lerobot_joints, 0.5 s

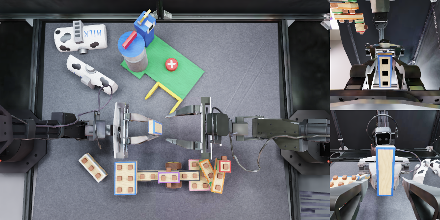R joints -7 -8 52 -13 -37 9, 33 -19 198, 0 98 -19, 100 0 -1, 53. L joints 6 20 54 7 -84 -2, 33 16 161, 0 -98 19, 100 0 -1, 31. Camera 2 -9 844, 12 0 -99, 0 -100 0
{"right_j1.pos": -7.5, "right_j2.pos": -8.1, "right_j3.pos": 51.9, "right_j4.pos": -12.6, "right_j5.pos": -36.8, "right_j6.pos": 8.7, "right_grip.pos": 98, "left_j1.pos": 6.4, "left_j2.pos": 19.6, "left_j3.pos": 53.7, "left_j4.pos": 7.3, "left_j5.pos": -84.3, "left_j6.pos": -1.9, "left_grip.pos": 57}

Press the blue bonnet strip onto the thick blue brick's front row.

{"right_j1.pos": -6.6, "right_j2.pos": -4.1, "right_j3.pos": 48.2, "right_j4.pos": -11.9, "right_j5.pos": -37.6, "right_j6.pos": 8.2, "right_grip.pos": 99, "left_j1.pos": 6.6, "left_j2.pos": 19.4, "left_j3.pos": 53.8, "left_j4.pos": 7.6, "left_j5.pos": -85.0, "left_j6.pos": -1.6, "left_grip.pos": 0}
